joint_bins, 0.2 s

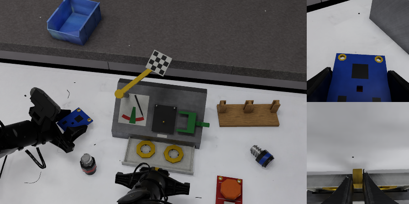R joints 59 121 -66 -69 39 -63, 332 3 24, 67 -1 -75, -1 100 -1, 10. L joints 7 119 -46 59 -45 -30, 430 233 33, 69 -49 -53, -57 -82 2, 60. Camera 18 -46 758, 57 10 -81, 18 -98 0

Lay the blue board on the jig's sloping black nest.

129 127 130 128 128 129 0 128 124 127 131 130 123 50
